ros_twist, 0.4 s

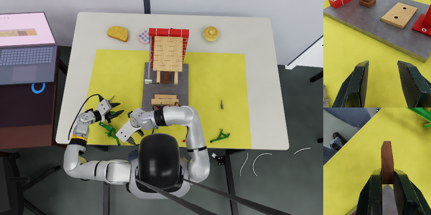R 184 113 86, -9 21 -97, 67 74 9, 11. L 286 181 78, 46 -78 -43, -86 -51 1, 34. Camera -5 0 1024, 30 -1 -96, 0 -100 1

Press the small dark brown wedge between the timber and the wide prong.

right_twist: {linear: {x: 0.013, y: -0.041, z: 0.162}, angular: {x: 0.16, y: -0.45, z: 0.49}}
right_gripper: {position: 0.000}
left_twist: {linear: {x: 0.000, y: 0.000, z: 0.000}, angular: {x: 0.00, y: 0.00, z: 0.00}}
left_gripper: {position: 0.033}
